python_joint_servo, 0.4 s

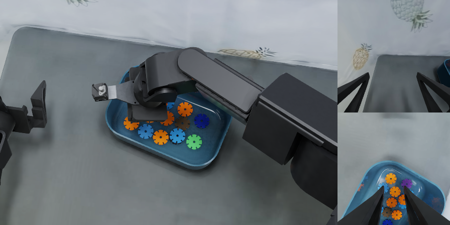R joints -64 0 86 -57 -53 45 53, 435 128 60, -7 34 -94, 97 25 2, 40. L joints -4 -19 14 104 24 -9 -35, 436 353 114, 93 -2 -36, -1 -100 3, 99. Camera 100 10 1030, 33 5 -94, 15 -99 0
right.servo_j([-1.110, 0.007, 1.503, -0.991, -0.922, 0.777, 0.924])
right.gripper.move(0.040)
left.servo_j([-0.074, -0.323, 0.244, 1.810, 0.410, -0.158, -0.606])
left.gripper.move(0.099)

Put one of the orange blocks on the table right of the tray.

right.servo_j([-1.089, -0.012, 1.516, -0.958, -0.900, 0.793, 0.896])
